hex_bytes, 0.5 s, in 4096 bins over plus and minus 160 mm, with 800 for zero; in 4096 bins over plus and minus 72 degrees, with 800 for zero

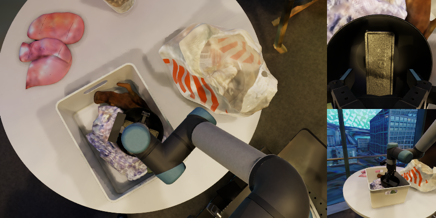R -82 1375 137, -2 99 16, 34 -14 93, 78. Camera 1512, 0 99 15, 100 0 0

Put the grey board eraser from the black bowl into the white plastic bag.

7F97F49917F98017FF8CC
